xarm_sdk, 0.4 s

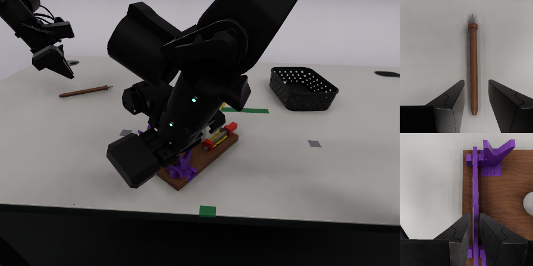R 163 67 45, 31 38 -87, 78 -62 0, 13. L 461 382 67, 20 -34 -92, -87 -50 0, 27. Camera -110 -2 301, 80 2 -60, 4 -100 2
right.set_servo_cartesian([162.8, 66.5, 45.2, 179.9, -29.2, 51.4])
right.set_gripper_position(138)
left.set_servo_cartesian([460.7, 381.9, 66.8, -179.9, -23.0, -60.1])
left.set_gripper_position(284)

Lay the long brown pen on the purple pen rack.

right.set_servo_cartesian([166.2, 70.2, 47.8, 180.1, -24.7, 51.2])
right.set_gripper_position(128)
left.set_servo_cartesian([460.8, 382.0, 67.0, -179.8, -23.0, -60.1])
left.set_gripper_position(287)
